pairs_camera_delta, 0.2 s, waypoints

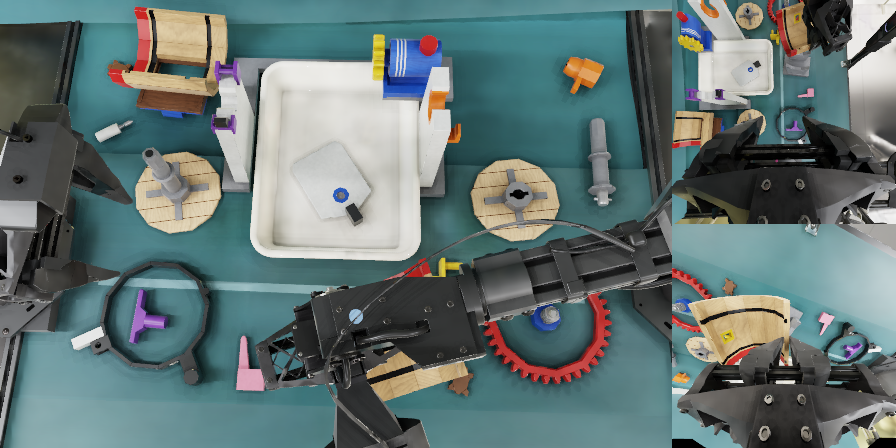R 2 136 635, 2 29 96, -95 29 -7, 8. L -209 10 559, 58 27 77, -4 95 -30, 67. Camera 785, -1 -30 -95

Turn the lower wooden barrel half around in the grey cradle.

R: position x=+4 y=-20 z=-3 rotation rx=+0.0 ry=+4.5 rz=+15.9 grip=-8 | L: position x=+0 y=-1 z=-1 rotation rx=+0.6 ry=+0.0 rz=-0.7 grip=+1
